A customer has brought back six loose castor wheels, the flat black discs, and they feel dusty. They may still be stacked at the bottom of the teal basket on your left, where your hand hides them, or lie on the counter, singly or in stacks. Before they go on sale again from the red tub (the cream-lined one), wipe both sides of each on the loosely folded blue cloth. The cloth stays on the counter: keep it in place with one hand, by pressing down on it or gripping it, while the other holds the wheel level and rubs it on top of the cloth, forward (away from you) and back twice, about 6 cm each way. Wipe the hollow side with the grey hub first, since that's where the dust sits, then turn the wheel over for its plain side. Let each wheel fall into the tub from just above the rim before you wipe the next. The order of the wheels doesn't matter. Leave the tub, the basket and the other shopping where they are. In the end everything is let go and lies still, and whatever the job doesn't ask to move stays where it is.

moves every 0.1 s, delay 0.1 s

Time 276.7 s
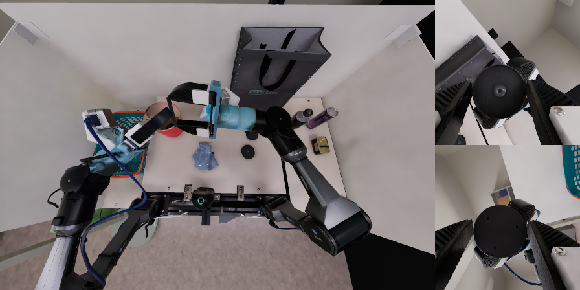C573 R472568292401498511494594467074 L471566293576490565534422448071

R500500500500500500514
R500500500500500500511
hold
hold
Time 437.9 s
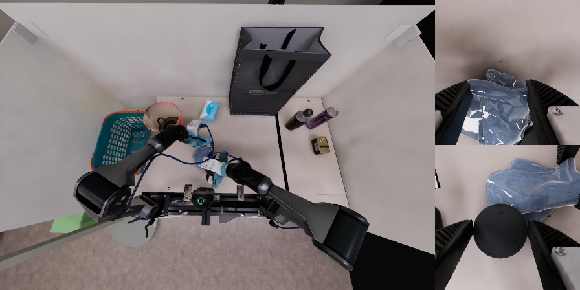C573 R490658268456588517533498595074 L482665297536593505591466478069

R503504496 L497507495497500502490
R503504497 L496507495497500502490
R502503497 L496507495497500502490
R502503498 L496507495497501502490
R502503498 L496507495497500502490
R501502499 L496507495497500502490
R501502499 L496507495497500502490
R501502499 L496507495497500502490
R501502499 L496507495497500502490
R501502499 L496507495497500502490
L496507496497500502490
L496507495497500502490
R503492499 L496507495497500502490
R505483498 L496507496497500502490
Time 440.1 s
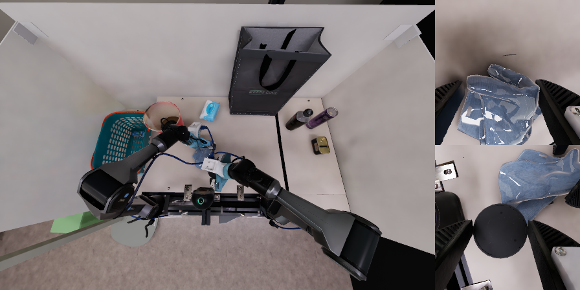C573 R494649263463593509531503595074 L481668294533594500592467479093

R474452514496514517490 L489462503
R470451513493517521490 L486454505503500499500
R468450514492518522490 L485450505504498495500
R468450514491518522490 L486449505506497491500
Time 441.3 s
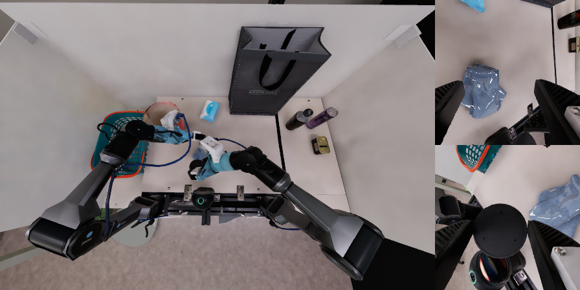C573 R477624266430571500559558556074 L475629295563575518577439482093

R481444521489516520490 L498445503513494482500
R483443522488515521490 L497444503513494483500
R485443523488515521490 L496444502514494483500
R487442523488514521490 L495443501514494484500
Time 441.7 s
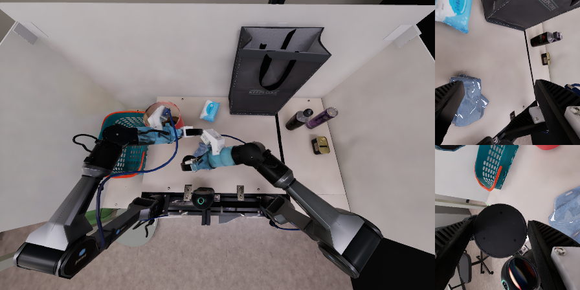C573 R473615269420560500556575535074 L475614297574560531566428479093

R488442523488514520490 L493441500515494484500
R490441523488514520490 L492440499516494484500
R492440524488514521490 L490439498516494484500
R495439524488513521490 L489438497517494485500
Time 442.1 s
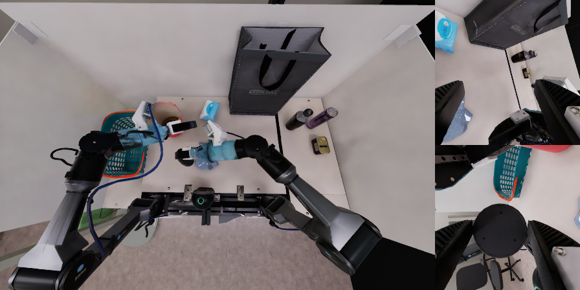C573 R470604273411546501546588512074 L473598298580541544555421474093

R498438525488513521490 L488437496517494486500
R500437526487513522490 L487436494518494486500
R503436526487513522490 L486437491518494486500
R506435527488513523490 L485437488519494486500
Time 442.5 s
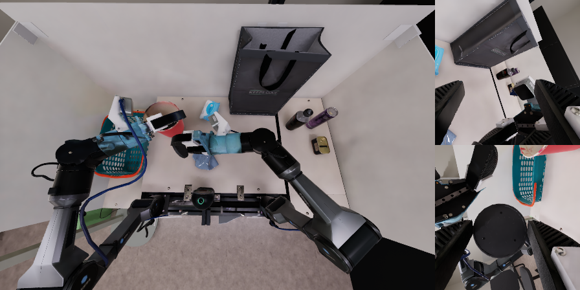C573 R469593279405531506530595489074 L469581299581521555545418465093

R507433529488512523490 L485445482519494487500
R508431530489511524490 L486454478518494488500
R507439525492508520490 L490468479514496492500
R506449519496506515490 L494479482511498495500
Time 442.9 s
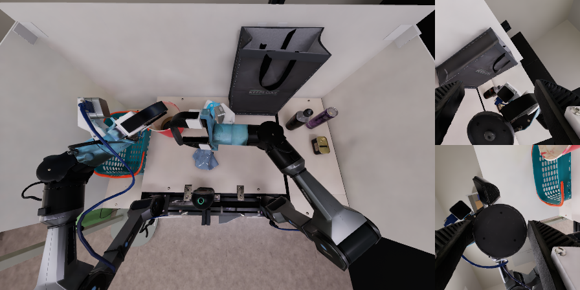C573 R470581286402513512509595471074 L465568295577500563537418455093

R505459514499505511490 L497486486508499497500
R504464511501504509490 L498489487507500498500
R505465511502504509490 L498489488506500498500
R505465511502505508490 L499489488506500498500
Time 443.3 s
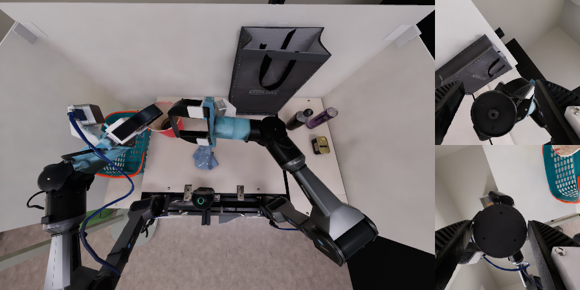C573 R470577288401508513503594465074 L463567293577495564535419453093

R505465511502505508490 L499489488506499498500
R505466510502504508490 L499489488507499499500
R506469509503504507490 L499489490506500499500
R506472508504504506490 L500490493505500500500
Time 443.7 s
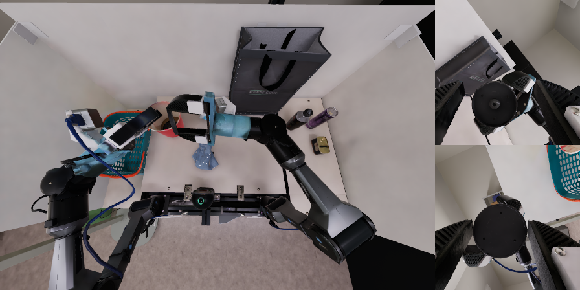C573 R469574290401506513500593463074 L463566292576492565533420451093

R506473506504504505490 L501490493504500500500
R506473506505504505490 L501490493504500500500
R506473506505504505490 L500491494504500500500
R505477505504504504490 L500492495503500500500
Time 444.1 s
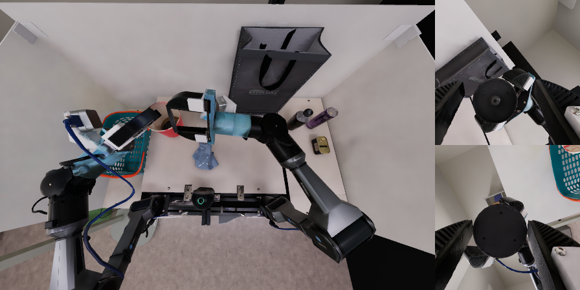C573 R470571290401503514498593464074 L463565291576491565533420450093

R504485503503503503490 L501494496
R503491501502502502490 L501496497
R502494499 L500497498
R501497499 L500498499
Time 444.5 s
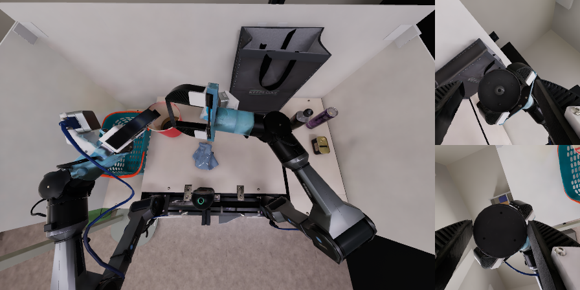C573 R471568291401500517495594465074 L463564290576490564533421448093

hold
hold
hold
hold
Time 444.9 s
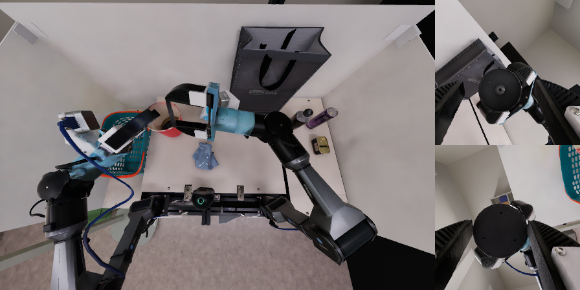C573 R471568291401500517494594466074 L463564290576490564533421448093

R501501500 L506502502
R501501499 L511503503
R501501499501499500490 L511504504
L508506506
R501502499 L506507507
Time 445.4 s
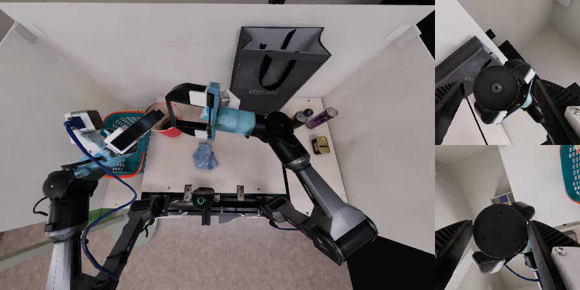C573 R471567292402500518494594467074 L467564290577489563532422447093

R500502498 L506508507
R499502498 L505507506500498501500
R499502498 L505508506
R499502499 L505508507
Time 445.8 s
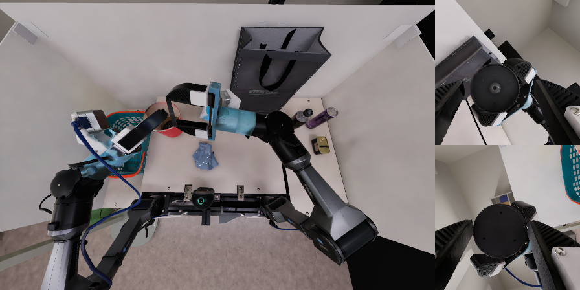C573 R471567291401500517494594468074 L469564290577488563533422446093

R500502500 L504508507
L503508507
R500502501 L502508506
R499502501 L501508506
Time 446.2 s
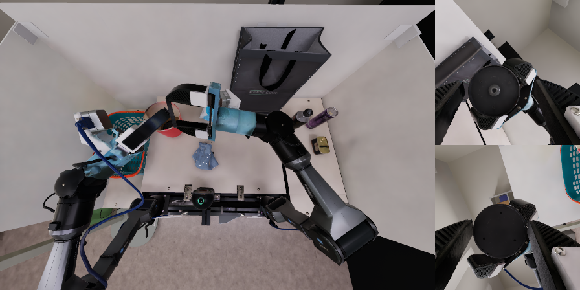C573 R471567291401500516494594468074 L470564290576488564533423446093

L500509506
L500509506
L500509505
L500508505
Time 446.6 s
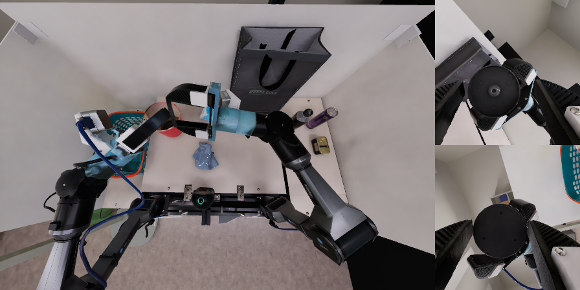C573 R471567291401500516494594468074 L470564290576488564533423446093

L500507504
L500504503
L500502502
hold
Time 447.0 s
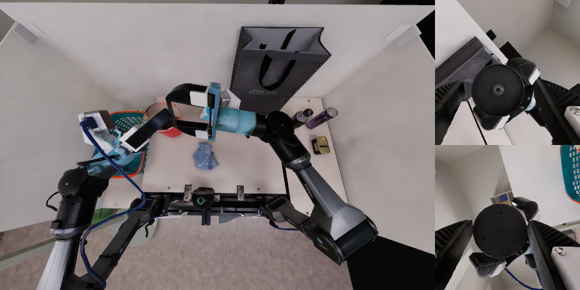C573 R471567291401500516494594467074 L470565291575489565534422447093

hold
hold
hold
L500500500500501500462
L500500500500501500462
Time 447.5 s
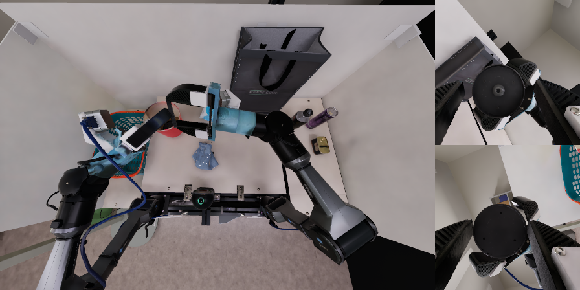C573 R471567291401500516494594467074 L470565292575489565534422447081

L500500499500501500475
L501499498500501500485
L501499498500501500485
L501499498500501500485
L501499498
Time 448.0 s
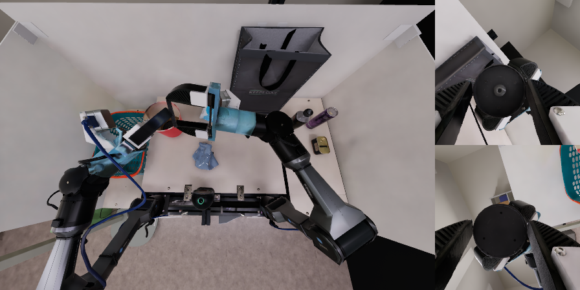C573 R471568291401500517494594467074 L470566292576489565534422447071

hold
R500500500500500500514
R500500500500500500514
R500499500500500500510
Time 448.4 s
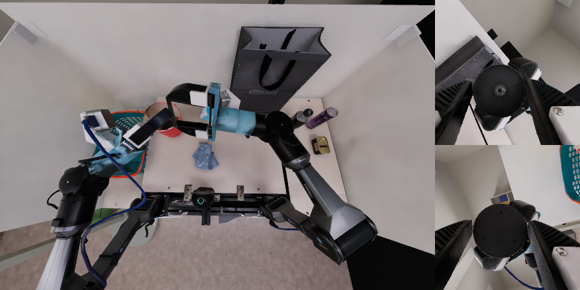C573 R471568291401500517494594467084 L471566292576490564533422448071

hold
R501500500 L498498502
L498498501
L499499501
R503500500 L496498500
R507501501 L492498499
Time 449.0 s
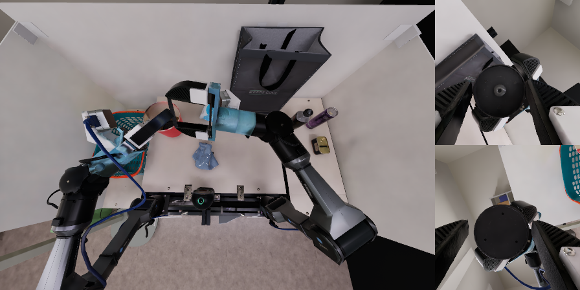C573 R471568291401500517494594467085 L471566292577490564533422448071

R510502503 L488497497
R512502503 L487496494
R510502501 L487495491
R507501499 L487494489
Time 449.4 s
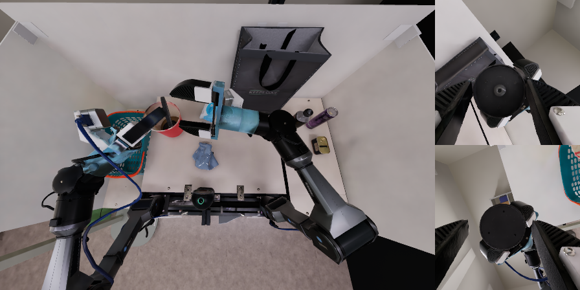C573 R474568293401500517494594467085 L465566292575490565534421449071

R505509501504500498460 L495505489502503505490
R504517504508500497460 L504516490502504510490
R504527508512499495460 L513528491503505516490
R504533510513499493475 L517538492504506519490
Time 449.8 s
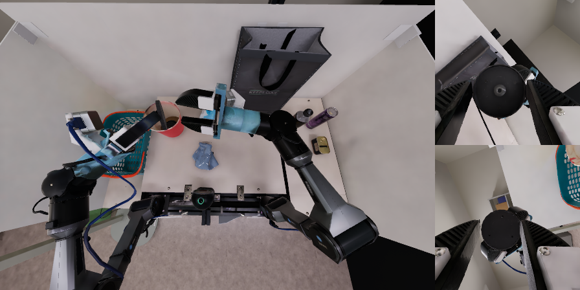C573 R475572294402502517497596473041 L464569290578495563539425447071

R503526509510499494488 L514531494503505515490
R503529508510499494500 L512533495503505515490
R503532508511499493500 L513537496503506516490
R503531506510498493500 L512535497502506514490
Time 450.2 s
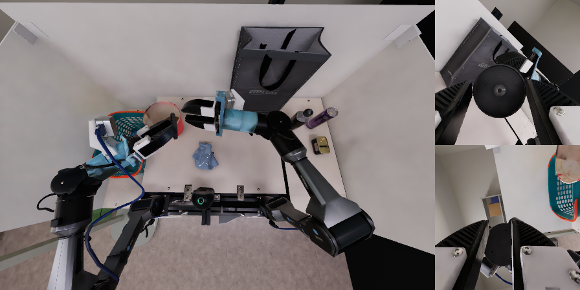C573 R476581297402506517503599484029 L470579287582507557547436440071

R503534506510498492500 L511538497502506516490
R503538505512497491500 L511542498502506517490
R503534504511497492500 L509537499502505515490
R503538503512497491500 L509540498503506515490
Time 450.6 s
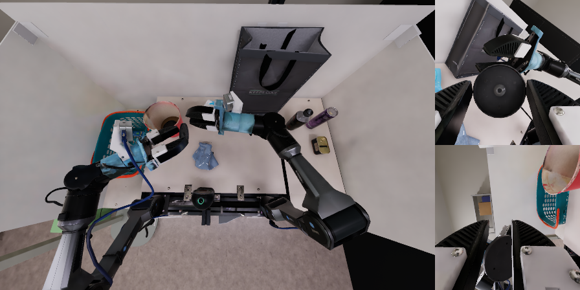C573 R477591299402512516511599495029 L473591285584520550552446434071

R503541502512496490500 L509542498503507517490
R503535501511496491500 L508537498502507514490
R504538501511496491500 L507539496503508515490
R504541500512495490500 L507542495503509516490
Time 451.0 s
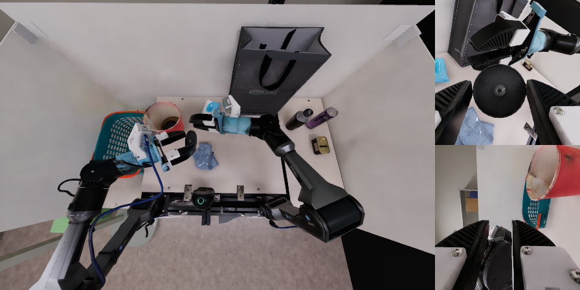C573 R477601300403519515520598507029 L476603284584533544554457428071

R504535499510495492500 L506536495503507514490
R505538499511495491500 L505539494503508515490
R506541499512494491500 L504542493504509516490
R505535498510495492500 L503536494503508514490
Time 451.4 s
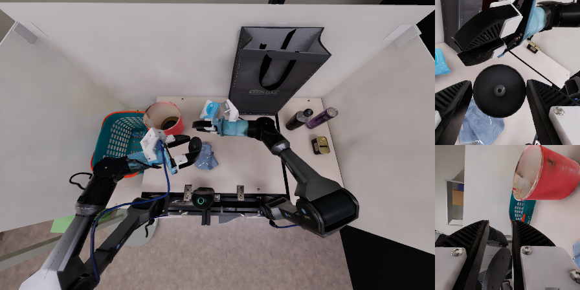C573 R478612301404526514528594520029 L477615282582545537553469421071

R506538498511494491500 L502539493503509515490
R508542498512494491500 L501541491504511516490
R507535499510495492500 L501534492503509513490
R509538499511495492500 L499537491504510514490
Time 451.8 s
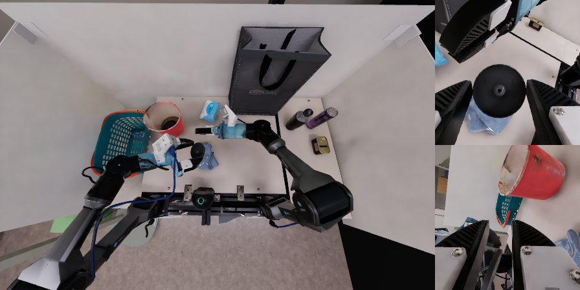C573 R479623300406532511534588532029 L477627279577556529547480414071

R510541499512494491500 L499540490504512515490
R509534499510495492500 L498533492504510512490
R510537498510494492500 L497535490504511513490
R511538498511494492500 L496536489504512514490
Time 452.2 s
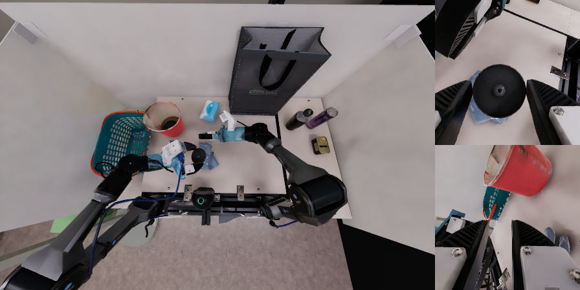C573 R481633300408538510538582543029 L477636276572565523539489408071

R510532498510495493500 L497531491504510512490
R511531498509495494500 L496529491503509511490
R510528497508495494500 L496526492503509510490
R510527497508495495500 L496524492503508509490
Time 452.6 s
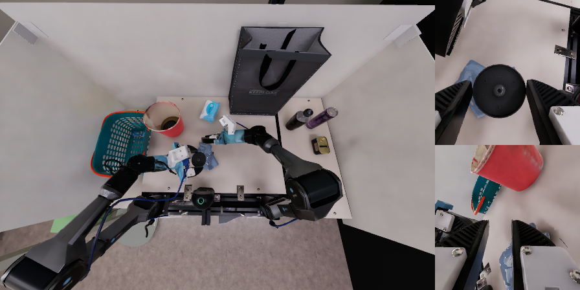C573 R484642300410543509541574553029 L476645274566573518529497404071

R509523497506496495500 L496522493503507508490
R508520497505496496500 L496518494502506507490
R507517498504497497500 L496515496502505505490
R507515497504497498500 L497513496502504505490
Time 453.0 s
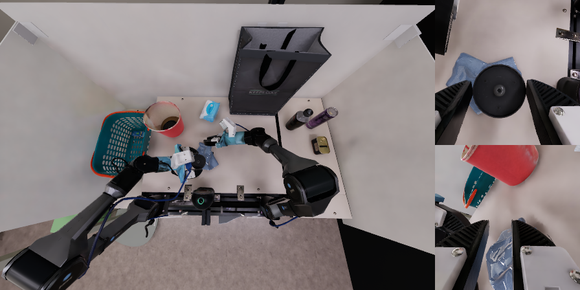C573 R485647299411545509541570559029 L474650272562577515522502402071

R506514497503498498500 L497513496502504504490
R506513497503498498500 L497513496501504504490
R506512498503498498500 L497513496501504504490
R505510499 L498511496501503504490
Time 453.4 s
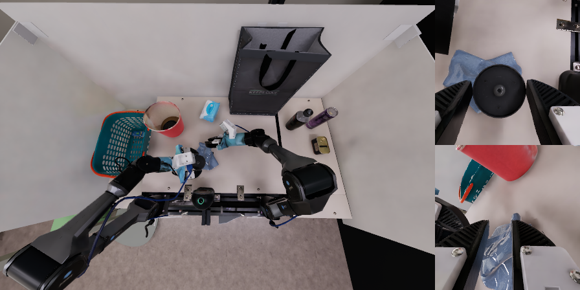C573 R487650299412547508541566563029 L474653272560579514518504402071

R504508499 L498508496501502503490
R503506499 L498506497
R503504499 L498505497
R503503499 L499505497
